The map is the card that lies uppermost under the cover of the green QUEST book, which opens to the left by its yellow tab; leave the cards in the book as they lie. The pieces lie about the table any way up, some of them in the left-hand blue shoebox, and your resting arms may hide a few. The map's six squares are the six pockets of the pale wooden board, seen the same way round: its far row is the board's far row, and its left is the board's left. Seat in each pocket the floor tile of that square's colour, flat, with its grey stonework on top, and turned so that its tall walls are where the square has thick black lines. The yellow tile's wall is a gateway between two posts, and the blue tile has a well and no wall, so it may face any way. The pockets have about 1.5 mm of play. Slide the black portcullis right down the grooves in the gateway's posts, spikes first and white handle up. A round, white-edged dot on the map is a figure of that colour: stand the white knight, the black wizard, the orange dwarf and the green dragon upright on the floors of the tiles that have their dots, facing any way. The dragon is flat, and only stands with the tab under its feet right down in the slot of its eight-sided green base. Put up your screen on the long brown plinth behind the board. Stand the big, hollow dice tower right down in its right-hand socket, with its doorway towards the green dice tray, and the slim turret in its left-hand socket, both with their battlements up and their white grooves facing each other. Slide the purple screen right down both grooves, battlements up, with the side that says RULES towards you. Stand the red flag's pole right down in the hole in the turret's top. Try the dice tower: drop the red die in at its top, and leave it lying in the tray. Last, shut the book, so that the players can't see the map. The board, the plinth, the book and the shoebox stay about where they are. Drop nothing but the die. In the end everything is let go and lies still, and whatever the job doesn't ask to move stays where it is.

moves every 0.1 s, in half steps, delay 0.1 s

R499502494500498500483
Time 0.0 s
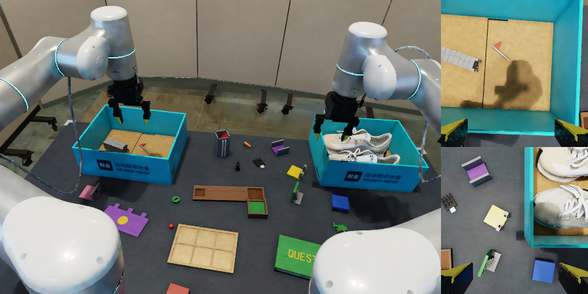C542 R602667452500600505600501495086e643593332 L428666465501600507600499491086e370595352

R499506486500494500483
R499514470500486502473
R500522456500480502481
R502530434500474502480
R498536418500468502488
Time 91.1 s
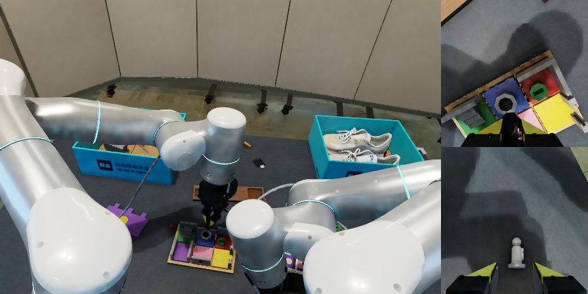C542 R551715326536593490473500404036e635583340 L498704385492599492578501438016e392586373

L480550436
L484546453
L493534472
L499526484
L504514496
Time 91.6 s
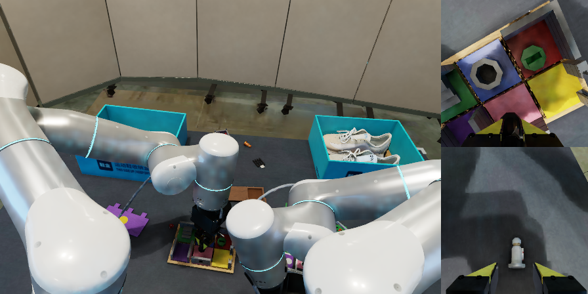C542 R551715326536593490473500404036e635583340 L494714373492599491578501438016e391588373

L502506498
hold
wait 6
L500506500
L500512502
L498516502
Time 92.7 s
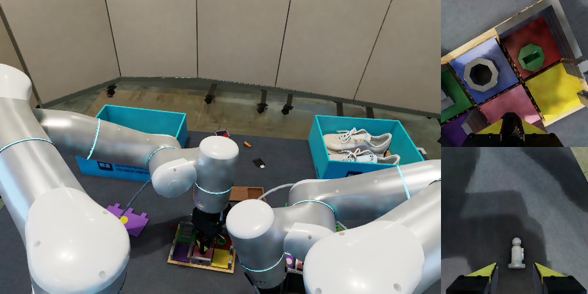C542 R551715326536593490473500404036e635583340 L495716373492599490578500438016e392589374

L498518502
L500516500
L498514500
L498508500
hold
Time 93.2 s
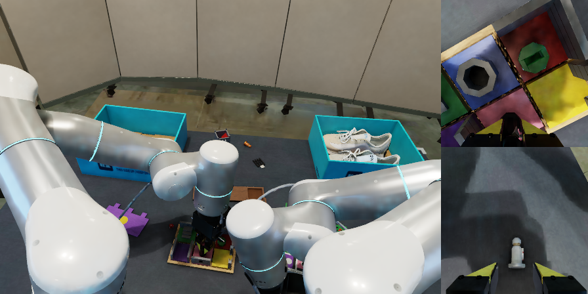C542 R551715326536593490473500404036e635583340 L494720373492599490578500438016e393591375

hold
hold
R500506500 L500500502500500500514
R502512500 L500500502500500500509
R506528497 L500500500500500500505
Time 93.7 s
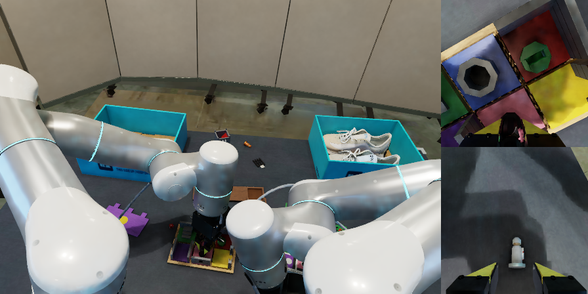C542 R551716326537593490473500404036e635584341 L494720373492599490579501438022e393591375

R508540497
R510542495
R510538495
R508528495
R506520497
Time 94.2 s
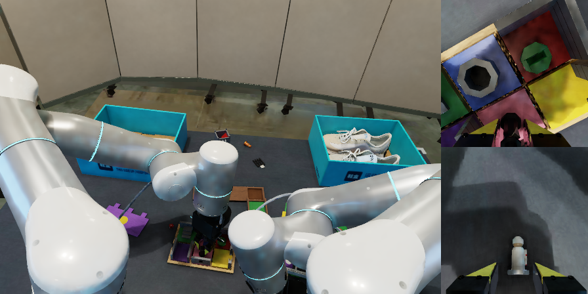C542 R552724326536593490473500404036e634588345 L494720373492599490579501438025e393591375

R502510498498500500477e491496511
R500504498500500500477e493492509
R502502500500500500487
R502500500500498500493
R502500500500500500493
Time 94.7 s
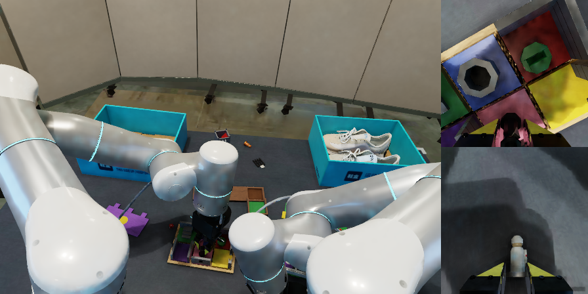C542 R552726326536593490473500404021e633588347 L494720373492599490579501438025e393591375

R502500500500500500493
R502494500 L502492500
R502486500 L502486500
R498466502500502502490 L502466504502500498500
R494450505500504502490 L499454508504500496500
R487438513500514504490 L493446515507498487500
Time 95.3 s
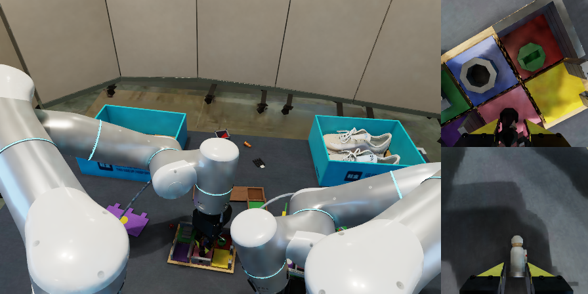C542 R553722326536593489472499404021e634585342 L495716373492599491578500438025e390590372

R478432522501520508490 L488446519510496481500
R473418535501528510490 L478440526515494472500
R472404541499534512490e521452398 L477432530521494464500
R470404547499534510490e514460408 L467422535524492456500
R474410549499534508490 L461416534524490452500
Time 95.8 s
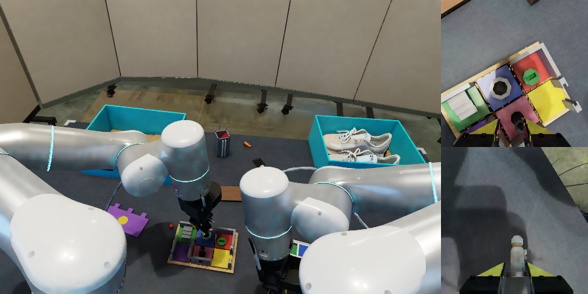C542 R547702331525594478451493413021e639575323 L493701380517598505577490437025e371591348

R469422551497536508490 L455414536523486450500
R469432555497540508490 L457416536521488450500
R469448555493540507490 L463426530518488454500
R467460557491542507490e507520513 L466436527516488460500
R465476559486544505490e505528534 L474450521511492469500
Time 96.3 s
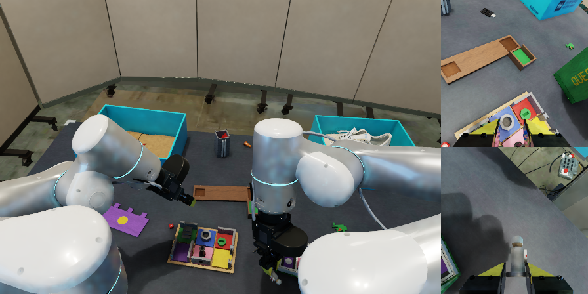C542 R538684341508594466425484436021e640572315 L485679390555579526571471436025e355609301

R459484560485546507490 L478460518508492473500
R458494564478550504490 L485474513506494481500
R454500567474554502490 L491486507503496490500
R453504573470554501490 L496494502
R453504573466554499490 L496496502
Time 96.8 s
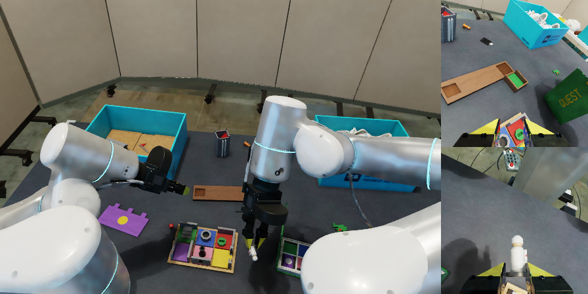C542 R526680355486586450406473480021e639578327 L482672393567567532568463436025e355620285

R453504575461552496490e479540576 L496498502
R453506575461550494490e477542574
R451506577459548492490
R453506575455544490490
R453510575453540488490
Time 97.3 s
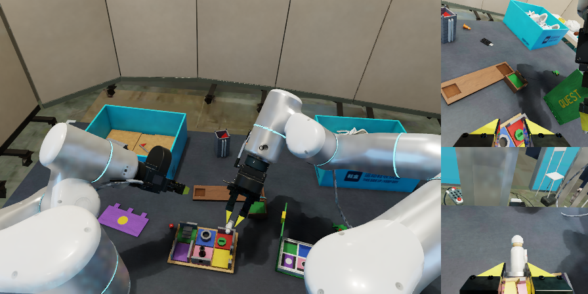C542 R512680372463565434408481534021e632585346 L481671393567567533568463436025e356620284

R455514575453538486490
R455518575451536487490e449540575
R455520573449532487490e446546571
R460524566455524486490
R467526559460520486490
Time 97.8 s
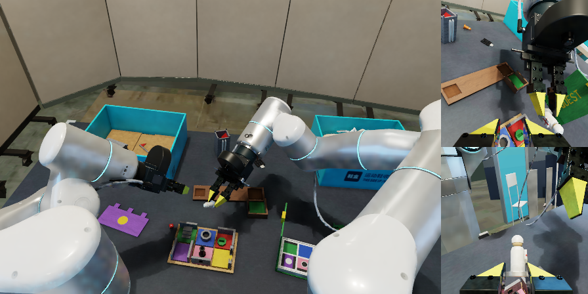C542 R499681389446538425423515563021e620593364 L481671394567567533568463437025e356620284

R474520549467514489490
R481518538473510492490
R486514527483506494490
R492510517489504495490
R495504509494502499490
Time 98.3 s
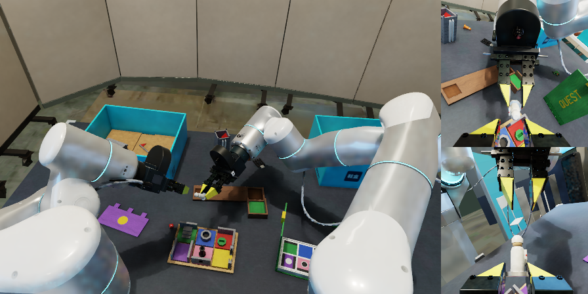C542 R494684398441523423432536564021e609598374 L481671394567567533568463437025e356620284

hold
hold
hold
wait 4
L506504501
L510508503
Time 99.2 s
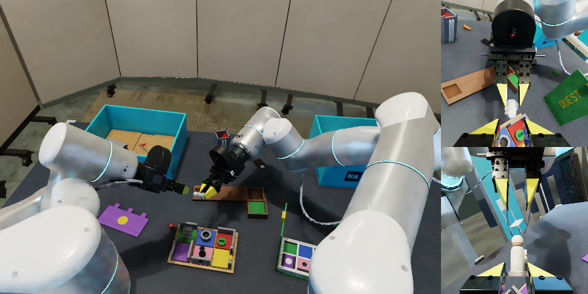C542 R493685398440522423432538563021e607598375 L481671394567567533568463437025e356621285

L523520508
L531528509
L533530509
L529528509
L523522508
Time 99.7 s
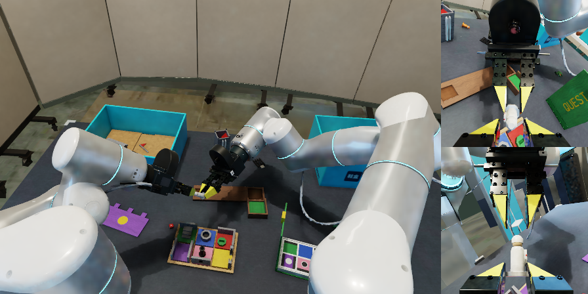C542 R493685398440522423432538563021e607598375 L486676396566567533568463437025e355625292

L516514504
L508508503500500498482
L506504499500500498483
L504502498500500500492
hold
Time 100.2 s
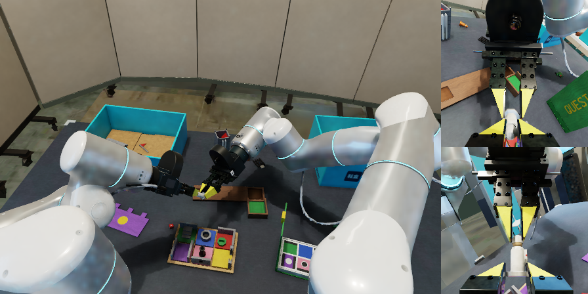C542 R493685398440522423432538563021e607598375 L489679397567566533568463437012e355628296

hold
hold
R500498500500500500514
R500498500500500500510
R500500500502500500506
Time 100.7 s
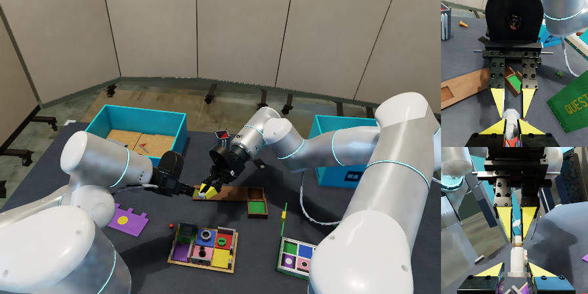C542 R493685398440522423432538563027e607598375 L489679397567566533568463437012e355628296

hold
hold
hold
R507500507
R511496513
R521494532500502498500
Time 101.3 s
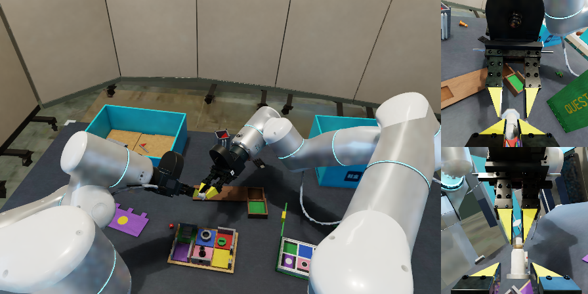C542 R494684399441522423432537563031e608598375 L489679397567566533568463437012e355628297

R531494547502502496500
R532506563505506487506
R527514570508508479506
R530520584511512471500 L498504496498502502490
R531522598515514466500 L497508494497502506490
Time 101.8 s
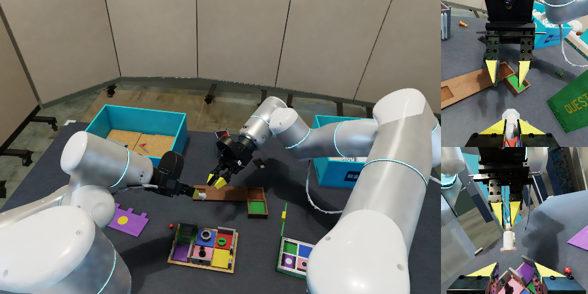C542 R501686411441531426439543567035e605596376 L489679397567567533568463437012e355627297

R539526613519518462500 L493518487493502515490
R541528621518522460500e479488510 L490526481492502523490
R542526623518524460500e481492510 L487536471491504531490
R542526627521526462500 L485544463487506537490
R542524625521528464500 L482554456484506546490
